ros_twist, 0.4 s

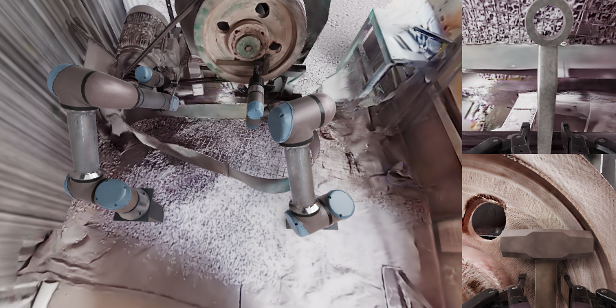R 693 -123 740, 100 -4 -4, -5 -4 -100, 44. L 737 359 503, 51 -27 -82, 10 96 -25, 40. Camera -179 -9 1555, 41 0 -91, 4 -100 2

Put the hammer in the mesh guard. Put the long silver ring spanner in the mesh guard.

right_twist: {linear: {x: 0.000, y: 0.000, z: 0.000}, angular: {x: 0.00, y: 0.00, z: 0.00}}
right_gripper: {position: 0.000}
left_twist: {linear: {x: 0.000, y: 0.000, z: 0.001}, angular: {x: 0.00, y: 0.00, z: -0.01}}
left_gripper: {position: 0.000}
